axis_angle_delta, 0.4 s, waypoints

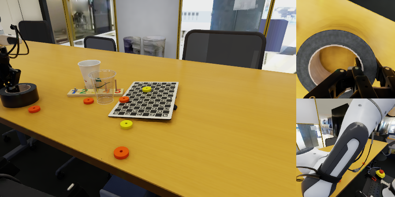R 416 355 34, -2 0 -100, -26 96 0, 26. Camera -6 -369 332, 83 34 -44, 37 -93 -1

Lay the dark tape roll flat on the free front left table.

position: 0.8 0.2 -0.3; rotation: 0.06 -0.79 -0.61 1.6; gripper: 0.0
